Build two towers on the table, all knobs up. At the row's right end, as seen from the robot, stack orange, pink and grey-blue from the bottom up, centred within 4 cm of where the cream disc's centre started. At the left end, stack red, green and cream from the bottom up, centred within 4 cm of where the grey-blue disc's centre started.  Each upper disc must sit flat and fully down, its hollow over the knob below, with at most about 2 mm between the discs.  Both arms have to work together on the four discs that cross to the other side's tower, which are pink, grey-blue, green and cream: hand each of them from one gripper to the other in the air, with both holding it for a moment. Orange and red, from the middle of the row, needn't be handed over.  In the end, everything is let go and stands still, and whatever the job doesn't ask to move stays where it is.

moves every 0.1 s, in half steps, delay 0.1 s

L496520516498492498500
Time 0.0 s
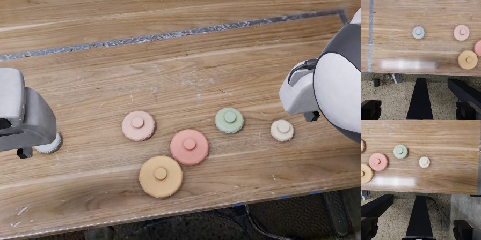C562 R558625319502600497598499518078e579537207 L436622299500600499598500518078e455537187

L490542529498486498500
L479584558495472493500
L472624579491460491500
L465658598486452486500
L461674609482448483500
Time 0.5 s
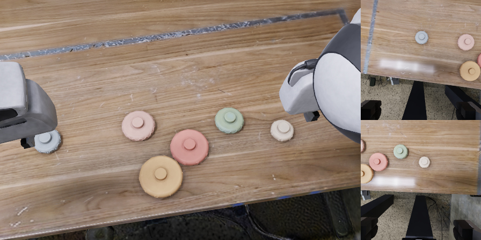C562 R558625319502600497598499518078e579537207 L434630306502600502595498531078e454534197

L460678619482444483500
L457676625482442483500
L462658616483432481495
L466640602483424479495
L471614585483420479491
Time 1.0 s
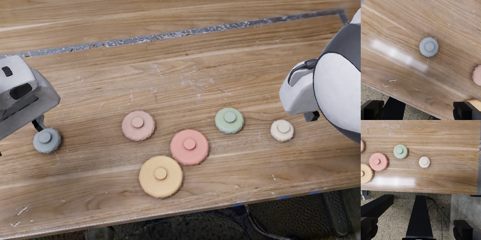C562 R558625319502600497598499518078e579537207 L428658324513599496577492563071e446533236

L473592571485418480491
L477576561485418481491
L480568554487418482492
L482564550487418482491
L483566546487418482500
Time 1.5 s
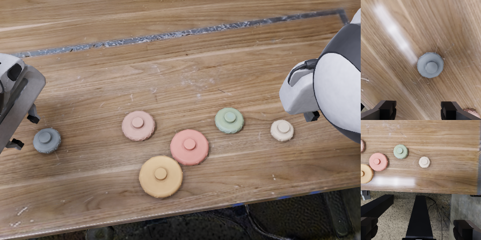C562 R558625319502600497598499518078e579537207 L425672334525597497539492592046e440541257

L484562542487424482500
L486558538488432484495
L489548533490446488500
L492538527493460491500
L495528519495474493500
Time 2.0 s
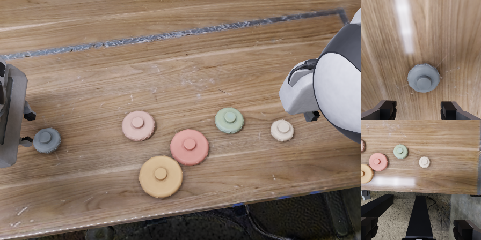C562 R558625319502600497598499518078e579537207 L422681340535594504494498600046e437547265

L498520514497486495500
L499514510498492498500
L501512508500494498500
L501512508
L501514506
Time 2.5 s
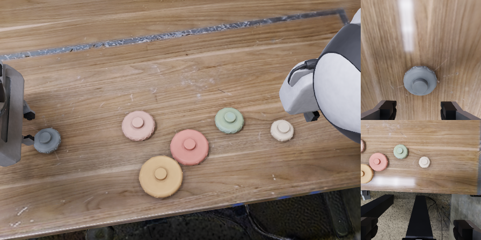C562 R558625319502600497598499518078e579537207 L422682342536593506484500599046e436548267

L501514506
L499512506
L499508504
L500502502
hold
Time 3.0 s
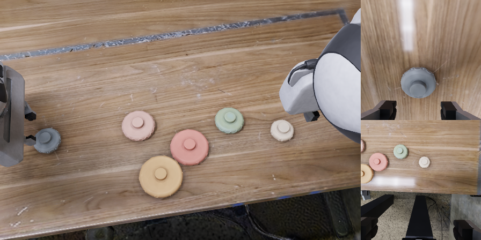C562 R558625319502600497598499518078e579537207 L422684342536593506482500598046e436549269

hold
L500496500
L500496498
L500496498
L500496498
L500496498
L500496498
L500496498
L510514498
L520530499
L525546498
L525562496
L517564493
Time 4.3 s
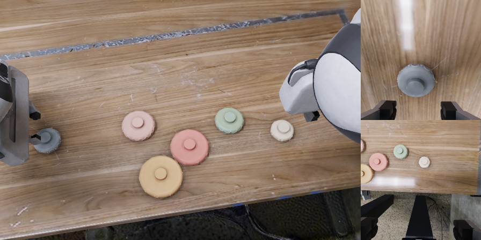C562 R558625319502600497598499518078e579537207 L424686344537593508482499598046e436551270

L509558493
L503540496
L498524502
L497512506
L497508508
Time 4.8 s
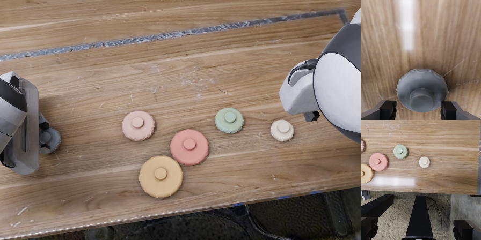C562 R558625319502600497598499518078e579537207 L426693342536593507482500598046e435554274

L497508506
L497510504
L497510504
L498510502
L500508502
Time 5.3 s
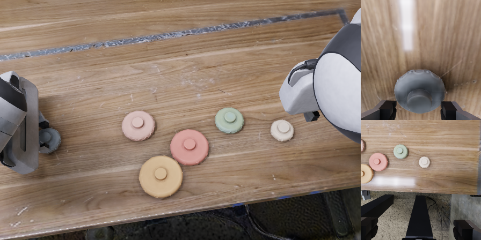C562 R558625319502600497598499518078e579537207 L426694342536593507482500598046e435554274

L500504502
hold
hold
hold
hold
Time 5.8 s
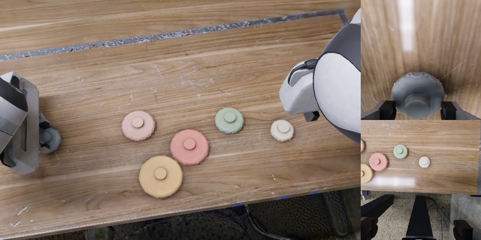C562 R558625319502600497598499518078e579537207 L426695343536593507482500598046e435555275

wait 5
L500498498500500500495
L500498498500500500495
L500498498500500500491
L500498498500500500491
L500498498500500500495
L500498498500500500491
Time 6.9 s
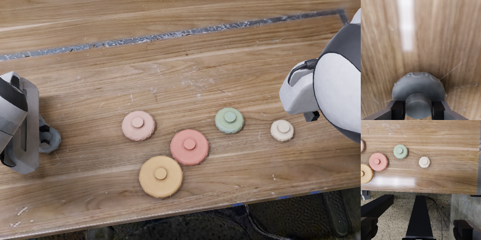C562 R558625319502600497598499518078e579537207 L426695343536593507483500598027e435555275

L500474498500500500491
L500452498500500500491
L517432496500500500495
L534418491498500500495
L570430478496500499495
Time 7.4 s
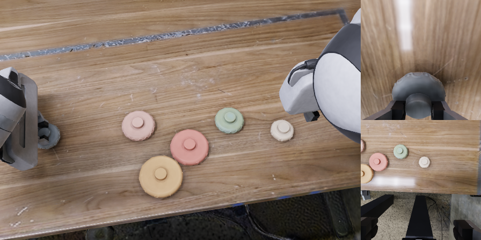C562 R558625319502600497598499518078e579537207 L426691344537593508482498598026e436554273

L600450469494500501506
L631470461494500501500
L650484460
L635490464
L612494466
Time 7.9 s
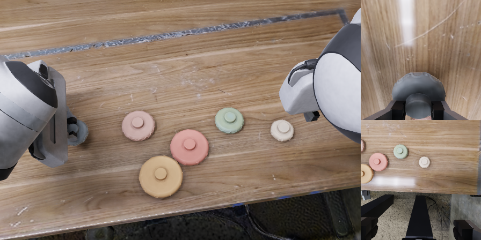C562 R558625319502600497598499518078e579537207 L446685342538592507484499599026e443548269

L571510474
L538528479
L512540486
L501552490
L499552494
